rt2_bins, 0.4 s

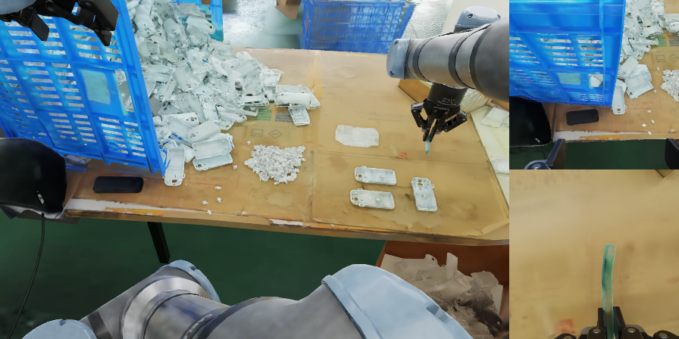R 692 -360 50, -1 1 -100, -17 -99 0, 10. L 371 308 441, 49 3 -87, 0 -100 -3, 88. Camera -119 2 714, 69 7 -72, 11 -99 1

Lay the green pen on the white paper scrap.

0 134 153 124 128 128 128 255 128 128 128 128 128 128 0
